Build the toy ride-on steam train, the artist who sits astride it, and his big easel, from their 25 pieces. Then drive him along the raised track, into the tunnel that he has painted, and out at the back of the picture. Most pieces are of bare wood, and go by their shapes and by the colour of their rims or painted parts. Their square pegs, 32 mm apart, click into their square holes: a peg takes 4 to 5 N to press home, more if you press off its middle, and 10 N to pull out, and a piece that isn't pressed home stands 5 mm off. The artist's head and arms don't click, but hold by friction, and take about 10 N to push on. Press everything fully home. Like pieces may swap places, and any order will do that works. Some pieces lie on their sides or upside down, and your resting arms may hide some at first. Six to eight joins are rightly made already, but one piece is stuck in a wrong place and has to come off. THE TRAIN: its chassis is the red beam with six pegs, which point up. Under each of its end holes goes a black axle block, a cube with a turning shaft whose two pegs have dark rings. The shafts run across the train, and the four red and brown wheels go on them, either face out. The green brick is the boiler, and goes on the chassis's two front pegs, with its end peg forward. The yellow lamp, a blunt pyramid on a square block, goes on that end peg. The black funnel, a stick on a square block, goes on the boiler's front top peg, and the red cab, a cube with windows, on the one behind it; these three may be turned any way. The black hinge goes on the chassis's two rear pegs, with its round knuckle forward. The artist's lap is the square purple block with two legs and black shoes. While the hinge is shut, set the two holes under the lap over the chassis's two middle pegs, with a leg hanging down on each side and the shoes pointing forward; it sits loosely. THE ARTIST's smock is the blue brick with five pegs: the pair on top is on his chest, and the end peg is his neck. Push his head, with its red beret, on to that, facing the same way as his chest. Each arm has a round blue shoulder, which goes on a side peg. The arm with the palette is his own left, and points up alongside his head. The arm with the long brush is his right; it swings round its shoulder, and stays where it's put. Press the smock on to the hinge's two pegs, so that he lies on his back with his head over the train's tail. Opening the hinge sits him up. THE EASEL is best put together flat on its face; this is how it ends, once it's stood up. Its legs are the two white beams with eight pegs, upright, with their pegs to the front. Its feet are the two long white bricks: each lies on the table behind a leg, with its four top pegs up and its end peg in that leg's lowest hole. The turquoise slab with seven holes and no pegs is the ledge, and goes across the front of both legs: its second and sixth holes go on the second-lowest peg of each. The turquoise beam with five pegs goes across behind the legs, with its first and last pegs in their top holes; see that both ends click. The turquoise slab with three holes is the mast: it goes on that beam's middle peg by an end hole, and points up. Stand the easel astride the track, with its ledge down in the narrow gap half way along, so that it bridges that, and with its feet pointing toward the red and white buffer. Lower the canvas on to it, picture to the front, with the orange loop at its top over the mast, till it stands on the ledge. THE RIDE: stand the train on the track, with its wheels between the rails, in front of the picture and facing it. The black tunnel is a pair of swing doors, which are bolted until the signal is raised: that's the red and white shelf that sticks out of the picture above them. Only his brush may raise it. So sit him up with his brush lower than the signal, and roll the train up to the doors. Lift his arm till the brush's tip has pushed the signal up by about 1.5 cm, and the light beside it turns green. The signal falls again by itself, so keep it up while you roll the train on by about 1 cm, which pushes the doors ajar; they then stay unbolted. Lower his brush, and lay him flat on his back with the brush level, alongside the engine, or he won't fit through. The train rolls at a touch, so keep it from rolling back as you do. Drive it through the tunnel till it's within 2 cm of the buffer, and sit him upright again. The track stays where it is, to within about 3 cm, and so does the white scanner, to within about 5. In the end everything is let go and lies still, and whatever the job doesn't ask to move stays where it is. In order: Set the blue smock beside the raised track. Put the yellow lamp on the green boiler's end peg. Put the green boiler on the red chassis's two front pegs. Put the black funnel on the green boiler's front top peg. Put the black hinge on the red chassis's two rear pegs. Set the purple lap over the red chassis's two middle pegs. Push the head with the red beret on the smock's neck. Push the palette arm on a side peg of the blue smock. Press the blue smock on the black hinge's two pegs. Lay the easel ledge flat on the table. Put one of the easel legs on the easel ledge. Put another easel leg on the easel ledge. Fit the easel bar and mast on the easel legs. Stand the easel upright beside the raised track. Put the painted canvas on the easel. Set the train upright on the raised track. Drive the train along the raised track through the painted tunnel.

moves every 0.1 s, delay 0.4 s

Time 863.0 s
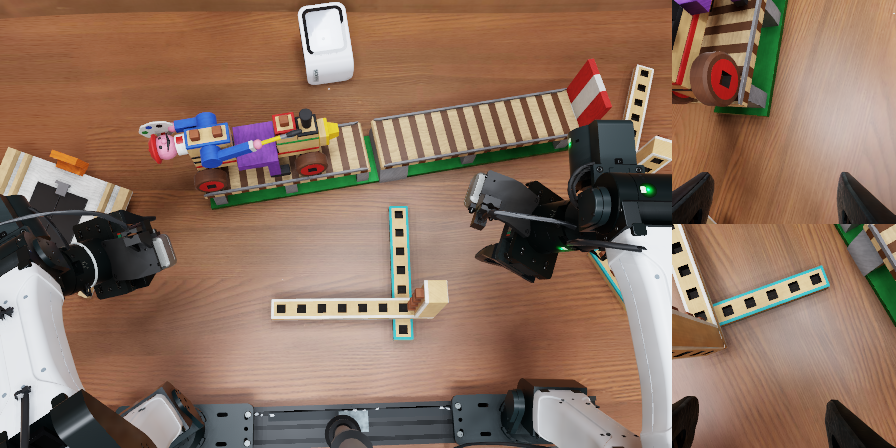C571 R553677308458589520543500590057 L438690307548572550532539413057

R540493526500530498500
R541493525500530498500
R543494523500530498500
R544494522500530498500
R546495520501531498500
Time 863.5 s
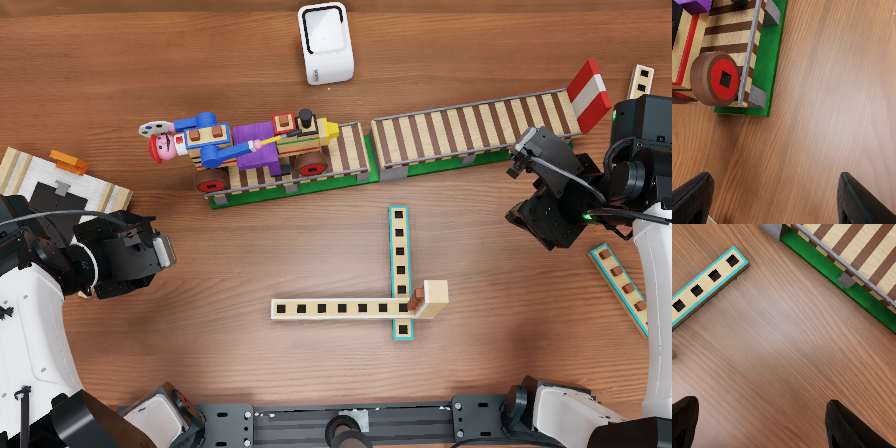C571 R566675319470590532572499569057 L438690307548572550532539413057

R547496519501531499500
R549496516501531499500
R550496515502531499500
R535496510501522499500
R535496508501522499500
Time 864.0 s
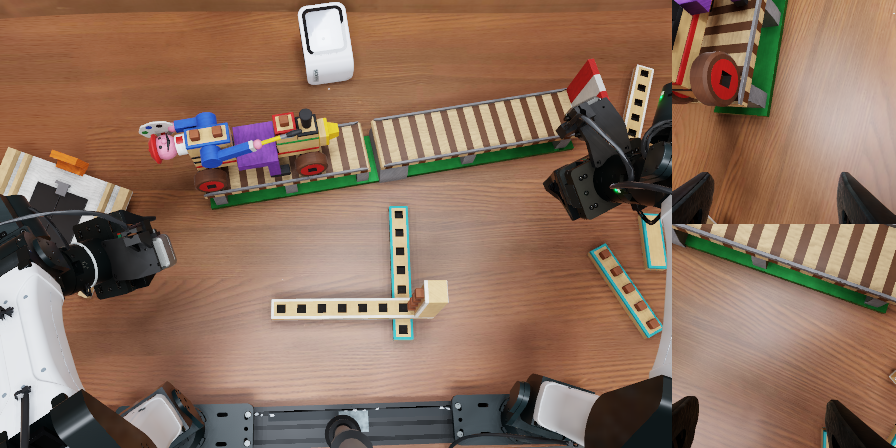C571 R582675328483589542592499539057 L438690307548572550532539413057

R540496510502524499500
R535496508502520498500
R537498506502521498500
R541498506503523499500
R536498504502520499500
